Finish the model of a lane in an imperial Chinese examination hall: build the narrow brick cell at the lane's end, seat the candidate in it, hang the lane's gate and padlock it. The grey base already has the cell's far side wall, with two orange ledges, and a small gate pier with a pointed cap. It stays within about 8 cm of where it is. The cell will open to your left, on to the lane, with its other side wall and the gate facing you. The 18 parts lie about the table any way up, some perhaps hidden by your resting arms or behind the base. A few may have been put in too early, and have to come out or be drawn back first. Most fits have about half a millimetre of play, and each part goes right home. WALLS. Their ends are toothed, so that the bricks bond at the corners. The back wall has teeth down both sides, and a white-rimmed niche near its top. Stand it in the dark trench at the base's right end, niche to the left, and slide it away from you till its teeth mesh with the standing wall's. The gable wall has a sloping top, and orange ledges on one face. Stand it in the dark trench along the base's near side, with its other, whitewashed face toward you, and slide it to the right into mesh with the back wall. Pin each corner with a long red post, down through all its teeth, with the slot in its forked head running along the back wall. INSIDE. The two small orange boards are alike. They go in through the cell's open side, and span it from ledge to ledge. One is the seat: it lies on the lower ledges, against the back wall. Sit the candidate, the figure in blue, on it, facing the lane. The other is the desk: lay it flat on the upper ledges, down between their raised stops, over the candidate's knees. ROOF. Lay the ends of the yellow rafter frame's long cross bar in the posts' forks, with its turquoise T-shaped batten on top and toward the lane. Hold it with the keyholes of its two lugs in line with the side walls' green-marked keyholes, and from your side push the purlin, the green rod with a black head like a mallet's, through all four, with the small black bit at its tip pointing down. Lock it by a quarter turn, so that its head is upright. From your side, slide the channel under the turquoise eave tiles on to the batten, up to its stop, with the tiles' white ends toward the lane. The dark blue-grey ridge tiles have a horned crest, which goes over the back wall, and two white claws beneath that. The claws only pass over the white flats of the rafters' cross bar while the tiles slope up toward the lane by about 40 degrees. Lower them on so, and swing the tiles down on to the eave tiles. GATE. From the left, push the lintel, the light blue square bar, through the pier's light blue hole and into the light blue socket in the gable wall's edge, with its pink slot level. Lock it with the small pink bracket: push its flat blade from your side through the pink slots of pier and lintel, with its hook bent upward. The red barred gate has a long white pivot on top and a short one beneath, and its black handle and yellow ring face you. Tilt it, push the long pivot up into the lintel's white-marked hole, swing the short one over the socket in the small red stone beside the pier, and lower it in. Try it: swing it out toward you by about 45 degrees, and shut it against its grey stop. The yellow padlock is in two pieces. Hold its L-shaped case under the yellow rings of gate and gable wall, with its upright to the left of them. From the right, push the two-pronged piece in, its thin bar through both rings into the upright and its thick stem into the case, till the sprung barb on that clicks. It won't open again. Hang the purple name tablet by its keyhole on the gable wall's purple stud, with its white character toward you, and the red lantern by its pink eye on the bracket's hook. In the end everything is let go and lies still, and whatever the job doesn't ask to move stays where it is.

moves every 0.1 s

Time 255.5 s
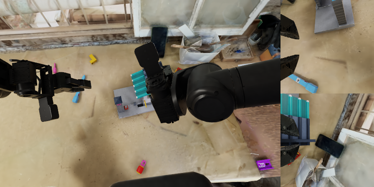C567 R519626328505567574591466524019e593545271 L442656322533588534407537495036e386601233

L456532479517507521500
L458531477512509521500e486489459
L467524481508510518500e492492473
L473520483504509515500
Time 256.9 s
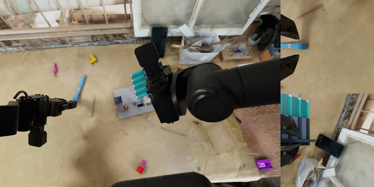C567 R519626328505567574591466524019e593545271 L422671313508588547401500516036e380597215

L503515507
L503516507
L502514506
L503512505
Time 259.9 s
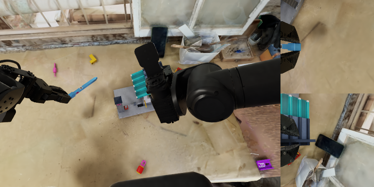C567 R519626328505567574591466524019e593545271 L427656312534592520428512569018e383592228

L507484480499519498490
L512482472500522497490
L521489466507522498490
L528496464513521499490
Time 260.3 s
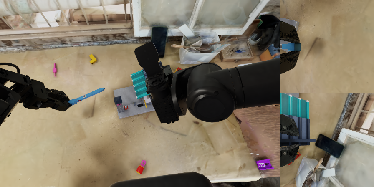C567 R519626328505567574591466524019e593545271 L434650301541590514452508587018e380589219

L523501470510519498490
L514501483507518497490
L507503492504512498490
L504503495502507499490
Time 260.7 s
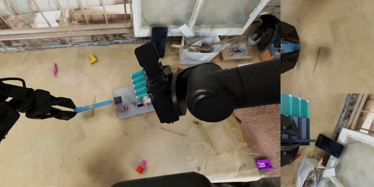C567 R519626328505567574591466524019e593545271 L440651295547587513472501596018e379588210

L502501498501504499490
hold
hold
hold
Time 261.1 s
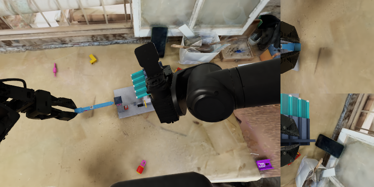C567 R519626328505567574591466524019e593545271 L440651294548587513474500597018e378588209

hold
L501500500498500500490
L501500500497500500490
L503499502
L504498502
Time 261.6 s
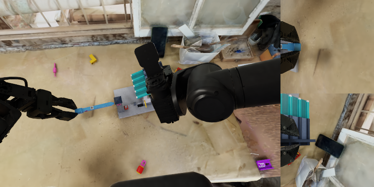C567 R519626328505567574591466524019e593545271 L440651294548587510474503597018e379588211

L505498502
L506499502
L506499502
L506498501
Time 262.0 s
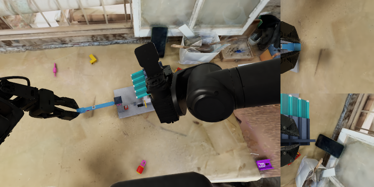C567 R519626328505567574591466524019e593545271 L442651295548587510474503596018e379588212

L506498502
L507499502
L506499501
L506499501
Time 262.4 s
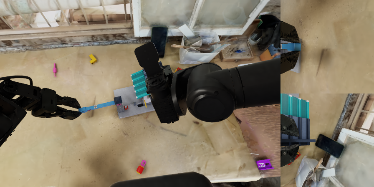C567 R519626328505567574591466524019e593545271 L444651295548587510474503597018e379589214

L505499502
L505499502
L503498501
L502498501
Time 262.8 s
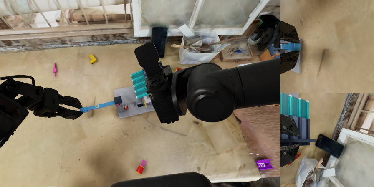C567 R519626328505567574591466524019e593545271 L445651295548587510474503597018e379589215

hold
hold
hold
hold
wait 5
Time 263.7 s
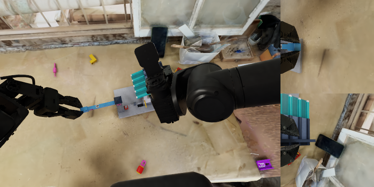C567 R519626328505567574591466524019e593545271 L446651296548587510474503597018e379589215

L500500500500500501508
hold
L501500501499500501500
hold
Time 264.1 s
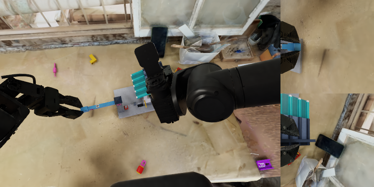C567 R519626328505567574591466524019e593545271 L446651296547588510474503597018e379589216

L503500501
L505500501
L508500502
L509500502
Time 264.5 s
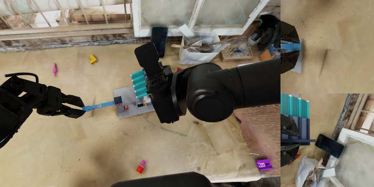C567 R519626328505567574591466524019e593545271 L448651296547588510474504596018e380590219

L509500502
L510500502
L510500502
L510500501
